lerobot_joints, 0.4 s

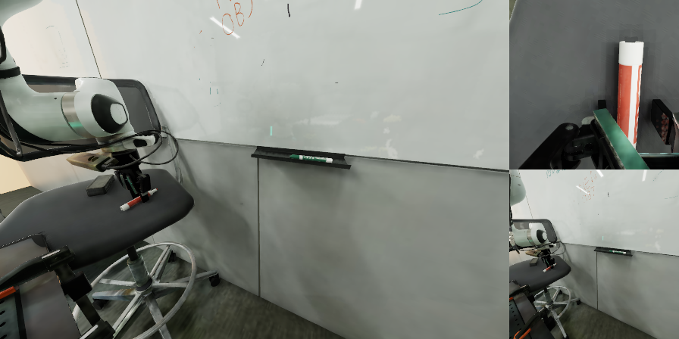R joints 21 25 10 -138 -26 165 42, 404 276 15, 5 1 -100, -21 98 0, 44. Camera 249 -316 302, 75 55 -38, 59 -81 -2
{"j1.pos": 20.8, "j2.pos": 25.0, "j3.pos": 9.7, "j4.pos": -138.2, "j5.pos": -25.6, "j6.pos": 164.6, "j7.pos": 42.2, "grip.pos": 49}

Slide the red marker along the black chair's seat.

{"j1.pos": 21.0, "j2.pos": 25.1, "j3.pos": 9.4, "j4.pos": -138.2, "j5.pos": -25.6, "j6.pos": 164.8, "j7.pos": 42.2, "grip.pos": 45}
